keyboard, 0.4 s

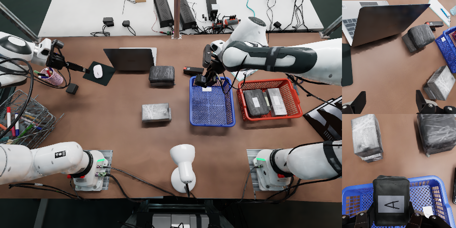R 171 705 426, -35 93 -11, 15 17 97, 54. L -488 686 491, 63 77 11, 71 -52 -48, 82. Camera 933, -2 95 32, 100 2 0

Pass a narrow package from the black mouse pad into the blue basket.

R> d11 f15 w1 i3 q3 l7 x40 L> a46 f6 w6 k1 q1 j6
